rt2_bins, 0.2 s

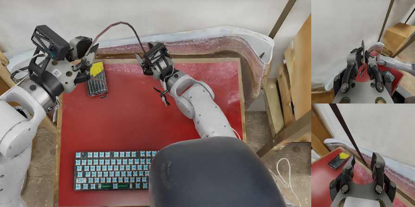R 644 40 144, 81 57 -14, 57 -82 0, 48. L 472 156 537, 70 -70 -17, -71 -71 0, 4. Camera 79 66 1284, 32 -4 -95, -12 -99 0

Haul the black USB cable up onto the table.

0 128 128 128 128 128 128 157 128 128 128 128 128 128 255
